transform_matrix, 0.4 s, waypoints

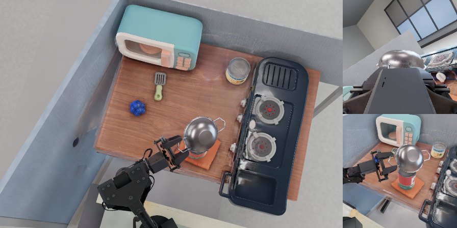R 228 2 140, 69 -71 13, -54 -63 -55, 37. Camera 7 -35 1281, 25 7 -96, 28 -96 0
matrix: -0.473 -0.544 0.693 0.228 -0.314 -0.630 -0.710 0.002 0.823 -0.554 0.127 0.140; gripper: 0.037

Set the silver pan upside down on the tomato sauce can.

matrix: -0.295 -0.662 0.689 0.223 -0.051 -0.709 -0.703 0.004 0.954 -0.242 0.176 0.121; gripper: 0.000
